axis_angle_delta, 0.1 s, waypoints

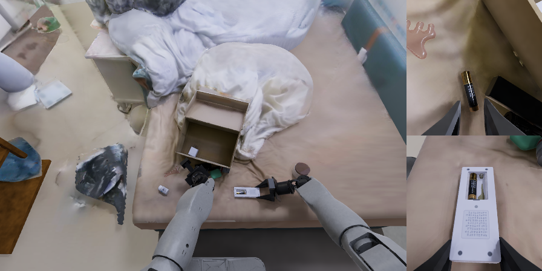R 448 -210 15, 0 85 -53, 100 1 1, 45. L 543 100 27, 57 22 -79, 62 -75 23, 23. Base. Camera 161 61 976, 54 -1 -84, 0 -100 0

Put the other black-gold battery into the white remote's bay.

right position: 0.0 0.0 0.0; rotation: 0.18 0.35 0.92 0.3; gripper: 3.2
left position: 0.3 0.1 -0.4; rotation: 0.01 0.40 0.91 1.0; gripper: 2.5
base: 0.0 0.0 0.0
